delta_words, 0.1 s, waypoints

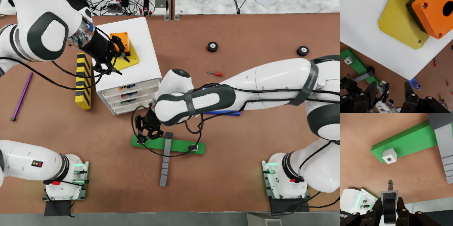R -124 867 214, -45 78 -44, 82 16 -55, 28. L -179 641 431, 44 90 2, 52 -28 81, 50. Camera 1039, 0 93 36, 100 1 0

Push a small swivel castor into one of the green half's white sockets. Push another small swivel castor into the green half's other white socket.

R left 21 down 52 away 1 tipnear 4 cw 3 tipright 5 close 28 L left 4 down 9 tipnear 1 tipleft 1 open 1
